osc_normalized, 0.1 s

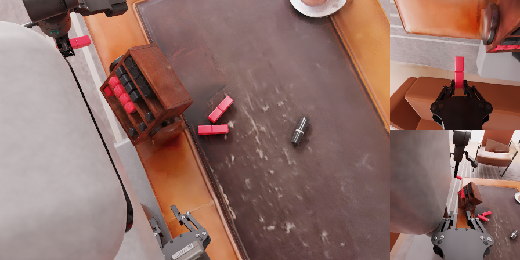R 105 -41 371, -10 90 -42, 99 11 0, 30. L 44 385 188, -14 15 -98, -1 -99 -15, 19. Camera 141 -73 1124, 9 19 -98, 91 -42 0

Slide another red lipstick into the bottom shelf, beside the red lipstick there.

[0.000, 0.000, 0.000, 0.000, 0.000, 0.000, 0.14, -0.023, -0.157, -0.058, -0.050, 0.062, 0.057, 1.00]
